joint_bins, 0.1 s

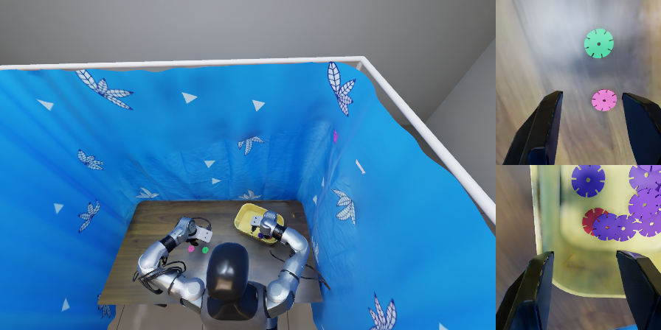R joints -90 -45 71 3 15 77 71, 301 -126 87, 0 -1 -100, 94 -34 0, 42. L joints -93 87 -89 -12 -17 19 -71, 251 211 96, -4 -10 -99, -97 23 1, 40. Camera -82 -58 1075, 64 4 -77, 4 -100 -2

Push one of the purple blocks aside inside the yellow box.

129 128 128 129 128 127 128 134 128 128 128 128 128 128 128 125
